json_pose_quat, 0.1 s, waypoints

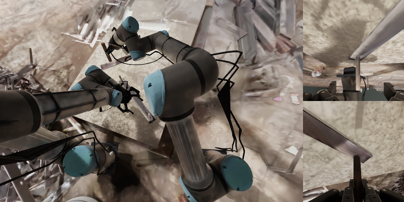R 646 348 124, 11 68 -72, -93 34 17, 17. L 279 112 93, -45 -77 -45, 86 -50 0, 88. Camera 60 -7 758, 37 6 -93, 6 -100 -5
{"right": {"position": [0.646, 0.348, 0.124], "rotation": [0.252, -0.506, 0.777, 0.276], "gripper": 0.017}, "left": {"position": [0.279, 0.112, 0.093], "rotation": [0.262, 0.738, 0.423, -0.455], "gripper": 0.088}}

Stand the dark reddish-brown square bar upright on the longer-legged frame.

{"right": {"position": [0.622, 0.406, 0.144], "rotation": [0.325, -0.585, 0.692, 0.270], "gripper": 0.000}, "left": {"position": [0.280, 0.112, 0.093], "rotation": [0.262, 0.738, 0.425, -0.454]}}
